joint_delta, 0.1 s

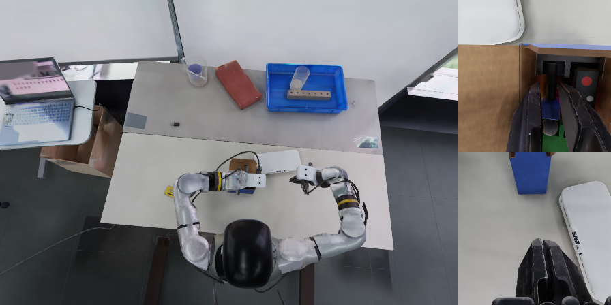R joints -73 -89 87 13 58 -15 71, 262 -193 137, 3 67 -75, 100 -6 -1, 0. L joints -98 32 -88 -8 -71 59 -9, 269 -24 79, 20 -28 -94, -98 1 -21, 13. Camera 43 50 1084, 32 0 -95, 3 -100 1

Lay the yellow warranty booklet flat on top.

L488514508485490508496499
